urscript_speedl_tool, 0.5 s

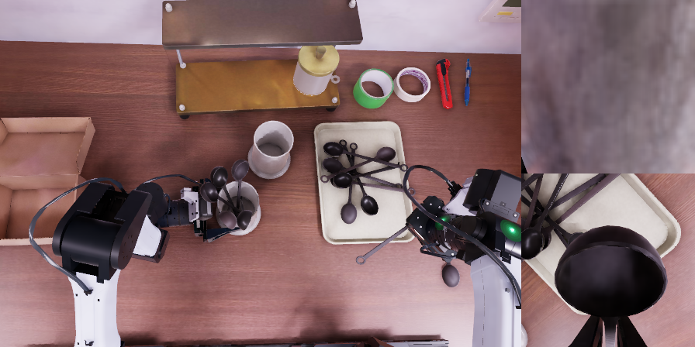R 335 698 116, -6 96 27, 71 23 -67, 12. L -15 813 163, 100 5 9, 9 0 -100, 84. Camera 864, 5 96 29, 100 -5 0

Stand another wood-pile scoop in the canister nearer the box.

speedl(in_tool([-0.040, -0.085, -0.028, 0.15, 0.19, -0.37]), a=5) # right
rq_move(255) # right
speedl(in_tool([0.000, 0.000, 0.000, 0.00, 0.00, 0.00]), a=5) # left
rq_move(64) # left
